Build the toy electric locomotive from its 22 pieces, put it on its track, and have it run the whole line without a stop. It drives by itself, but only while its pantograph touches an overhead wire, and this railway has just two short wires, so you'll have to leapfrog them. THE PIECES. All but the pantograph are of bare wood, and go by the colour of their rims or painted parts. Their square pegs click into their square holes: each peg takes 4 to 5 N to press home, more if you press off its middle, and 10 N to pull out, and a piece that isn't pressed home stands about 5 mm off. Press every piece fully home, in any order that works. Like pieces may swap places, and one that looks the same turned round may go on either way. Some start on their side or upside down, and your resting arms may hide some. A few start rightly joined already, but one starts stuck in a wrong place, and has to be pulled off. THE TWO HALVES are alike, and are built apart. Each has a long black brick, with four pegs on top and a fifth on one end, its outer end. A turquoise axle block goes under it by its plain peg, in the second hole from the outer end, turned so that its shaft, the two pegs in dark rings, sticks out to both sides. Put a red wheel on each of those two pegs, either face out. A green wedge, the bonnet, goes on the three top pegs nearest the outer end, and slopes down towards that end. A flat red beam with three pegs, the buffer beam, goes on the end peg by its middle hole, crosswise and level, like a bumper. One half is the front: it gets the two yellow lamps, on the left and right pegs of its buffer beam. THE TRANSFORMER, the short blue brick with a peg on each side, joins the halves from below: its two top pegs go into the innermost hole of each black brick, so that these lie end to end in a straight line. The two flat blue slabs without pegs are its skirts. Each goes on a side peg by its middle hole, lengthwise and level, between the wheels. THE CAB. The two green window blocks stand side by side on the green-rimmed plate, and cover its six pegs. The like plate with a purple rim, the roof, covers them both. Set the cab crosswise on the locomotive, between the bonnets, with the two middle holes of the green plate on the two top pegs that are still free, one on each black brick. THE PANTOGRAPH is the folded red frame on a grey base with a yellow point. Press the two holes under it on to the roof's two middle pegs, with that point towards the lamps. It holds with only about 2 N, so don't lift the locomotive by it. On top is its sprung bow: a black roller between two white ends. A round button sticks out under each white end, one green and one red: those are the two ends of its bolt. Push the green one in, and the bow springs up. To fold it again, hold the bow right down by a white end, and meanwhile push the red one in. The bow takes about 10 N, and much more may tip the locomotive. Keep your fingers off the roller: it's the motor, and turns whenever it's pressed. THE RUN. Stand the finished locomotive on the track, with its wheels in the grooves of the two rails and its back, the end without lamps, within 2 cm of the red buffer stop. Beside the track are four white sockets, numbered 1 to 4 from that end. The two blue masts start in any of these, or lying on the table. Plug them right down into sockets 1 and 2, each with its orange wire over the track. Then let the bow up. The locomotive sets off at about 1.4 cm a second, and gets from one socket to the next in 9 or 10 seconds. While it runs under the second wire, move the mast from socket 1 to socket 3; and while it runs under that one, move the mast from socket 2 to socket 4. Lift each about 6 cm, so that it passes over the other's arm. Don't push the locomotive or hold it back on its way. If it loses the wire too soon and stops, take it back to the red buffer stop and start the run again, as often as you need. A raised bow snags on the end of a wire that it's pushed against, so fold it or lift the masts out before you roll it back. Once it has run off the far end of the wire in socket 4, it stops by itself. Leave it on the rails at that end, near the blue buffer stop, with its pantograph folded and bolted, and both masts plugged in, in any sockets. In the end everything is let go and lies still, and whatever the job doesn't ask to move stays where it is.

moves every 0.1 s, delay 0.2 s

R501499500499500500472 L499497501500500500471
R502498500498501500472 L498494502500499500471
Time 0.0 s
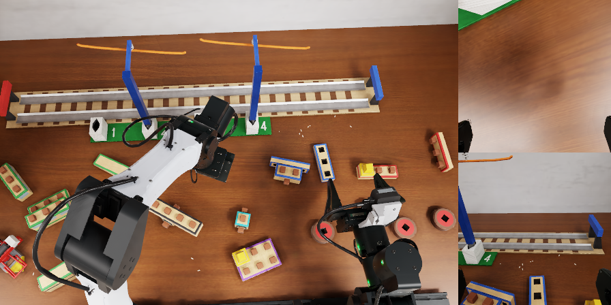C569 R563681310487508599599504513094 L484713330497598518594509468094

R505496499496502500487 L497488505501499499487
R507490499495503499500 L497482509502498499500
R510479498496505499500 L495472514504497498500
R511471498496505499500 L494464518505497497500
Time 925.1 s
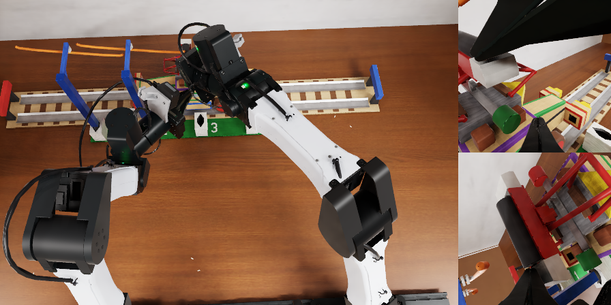C569 R475672369446558561540581458000 L479683362566506575575498434000

R511558494487501490500 L498500501
R511565492485501488500 L498500501
R511566493484501487500
R511564493483501486500
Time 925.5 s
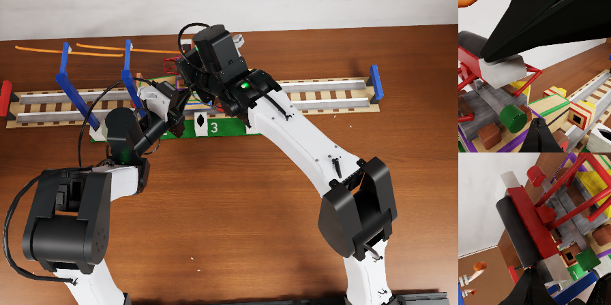C569 R475672369447559560541580457000 L479683362565506576576498435000

R511561493483501486500
R511559493484501487500
R511557493484502487500
R511557493484502487500
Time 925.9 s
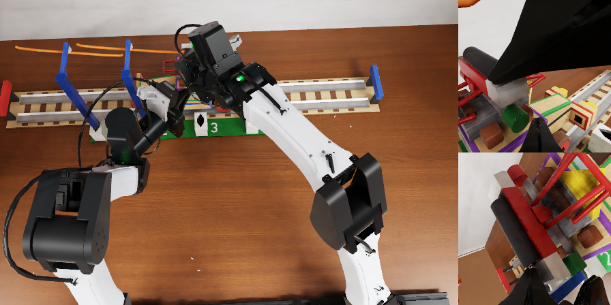C569 R475676369450567556546575452000 L479683362564506576576498436000

R511555493485502487500
R509553493486501488500
R508552493489501491500
R508551493492501494500
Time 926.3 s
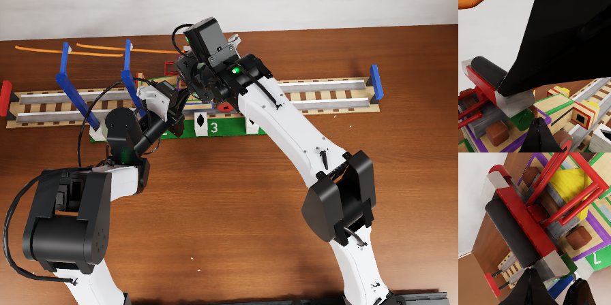C569 R476678369455573551550568446000 L478683363564506577577498436000

R508552492490501493500
R510553492487501490500
R510544494489501491500
R507535496492501494500
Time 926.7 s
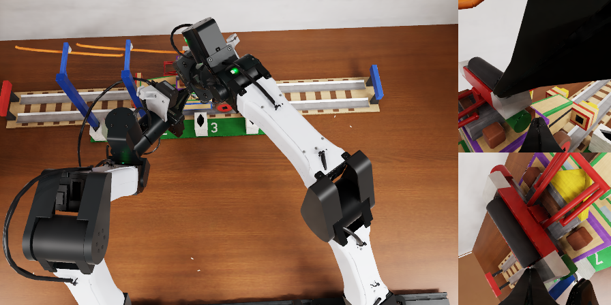C569 R476678369455573552550569447000 L478683363564506577577498436000

R506528497493501496500
R505521497495501497500
R504522497495501497500
R505524497494501497500
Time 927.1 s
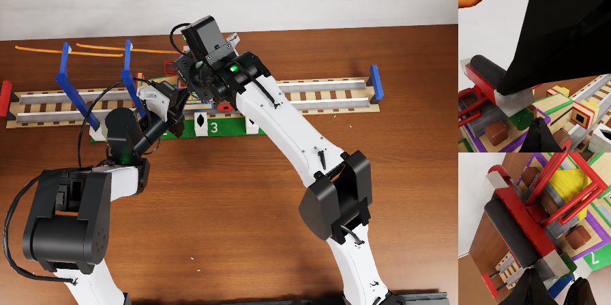C569 R476678369456574551551568446000 L478683362564506577577498436000

R505524497494501497500
R505524497494501497500
R505524497494500497500
R505525497494501497500
R505525497494501497500
R505525497494501497500
R505525497494501497500
R505525497494501497500
R505525497494501497500
R505525497494501497500
R505525497494501497500
R500500500500500500500
hold
R501502500
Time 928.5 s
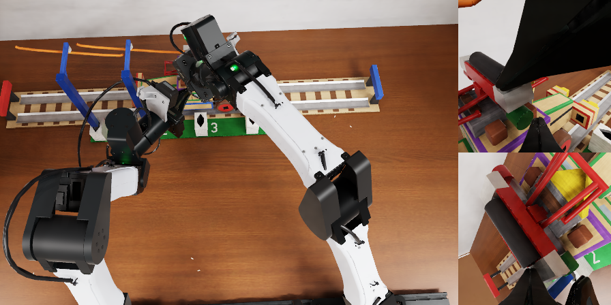C569 R476677369456573551550568447000 L478683362564506577577498436000

R502507499
R502510498
R503512498497500498500
R504513499497500498500
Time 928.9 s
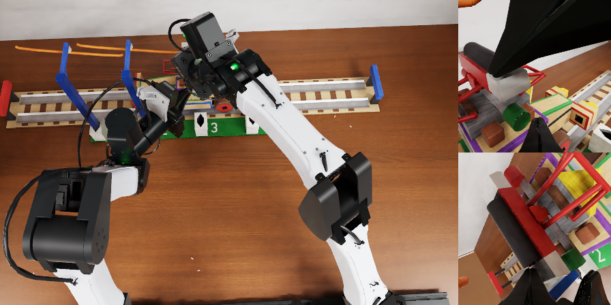C569 R475674369455572553550569448000 L478683362564506577577498436000

R504514499497500498500
R504515499497501498500
R505516499497501498500
R505517498496501497500
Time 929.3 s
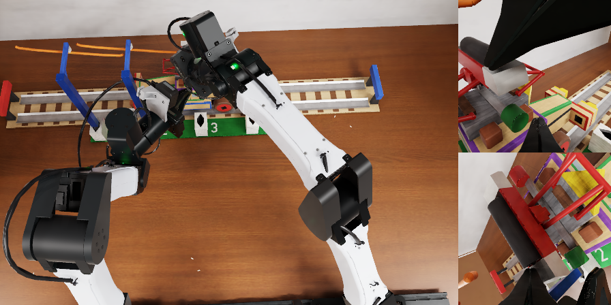C569 R475673369454571553549570448000 L478683362564506577577498436000

R505518498496501497500
R505519499496501497500
R504519499496501497500
R504519499496501497500
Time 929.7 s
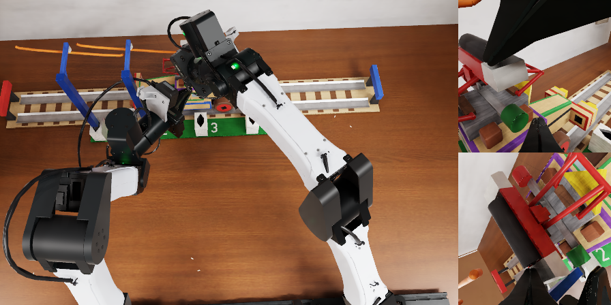C569 R475672369454571553549570449000 L478683362564506577577498436000

R505519499496501497500
R505520499496501497500
R505521499496501497500
R505521499496501497500
R506521498496501497500
R506522498496501497500 L499500501501498500500
R506522498495501497500 L498500501501496500500
R506523498495501496500 L497502501501494500500
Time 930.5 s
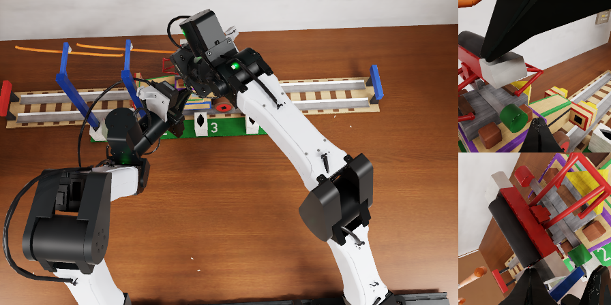C569 R475672369454570554549571449000 L478683362564506577577498436000

R506524498495501496500 L497503501501492500500
R505523499495501497500 L495502502502490499500
R505523499495501497500 L493502502502489499527
R505523499495501497500 L491504502501488499527
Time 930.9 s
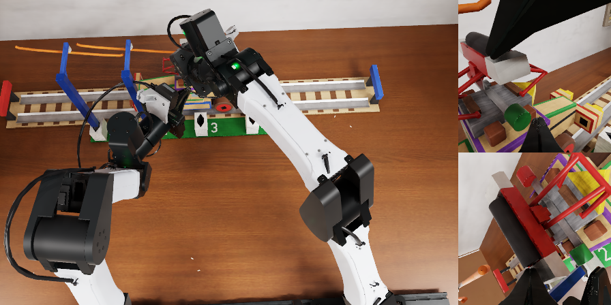C569 R475671369453570554549571449000 L478683362560503580580500440000

R505523499495501497500 L490505501501487498516
R505523499495501497500 L489505501501486498500
R505523499495501497500 L489506501500487498500
R505523499495501497500 L489507501499488498500
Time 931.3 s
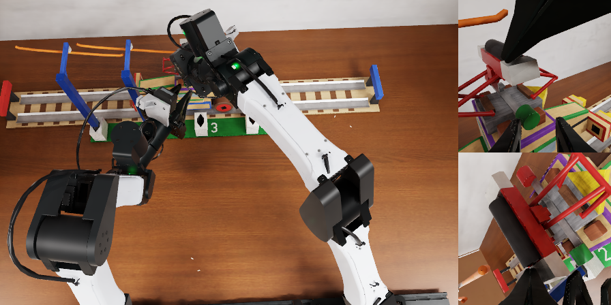C569 R475671369453570554549571449000 L476682362550498586586502450026

R505523499495501497500 L493507505499491498500
R505523499495501497500 L497507508499494499500
R505523499495501497500 L499508507498497499500
R505523499495501497500 L500507507
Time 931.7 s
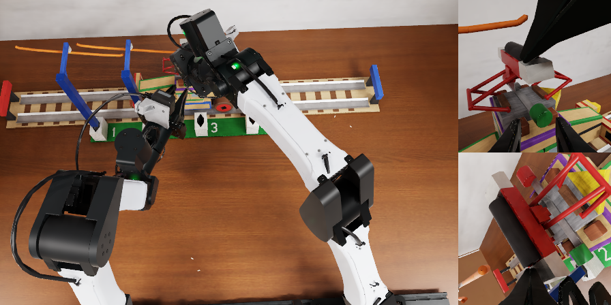C569 R475671369453570554549571449000 L473681362541496591591502459026

R505523499495501497500 L501504506
R505523499495501497500 L501504506
R505523499495501497500 L502504505
R505523499495501497500 L502504505
